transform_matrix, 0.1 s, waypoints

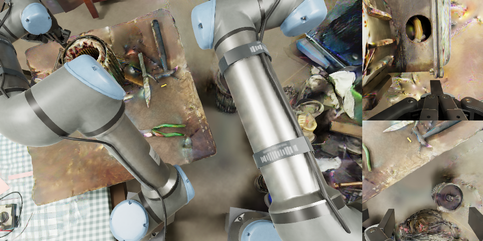R 549 -28 362, 7 25 -97, 99 -12 4, 87. L 595 594 152, 0 0 -100, 4 100 0, 0. Camera 81 -15 975, 29 12 -95, 14 -99 -8
right matrix: 0.108 0.992 0.072 0.549 0.962 -0.123 0.246 -0.028 0.252 0.042 -0.967 0.362; gripper: 0.087
left matrix: -0.999 0.036 -0.003 0.595 0.036 0.999 -0.003 0.594 0.002 -0.003 -1.000 0.152; gripper: 0.000

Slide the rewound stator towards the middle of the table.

right matrix: 0.115 0.991 0.074 0.549 0.961 -0.130 0.245 -0.028 0.252 0.043 -0.967 0.362; gripper: 0.088
left matrix: -0.999 0.036 -0.003 0.591 0.036 0.999 -0.004 0.596 0.003 -0.004 -1.000 0.150
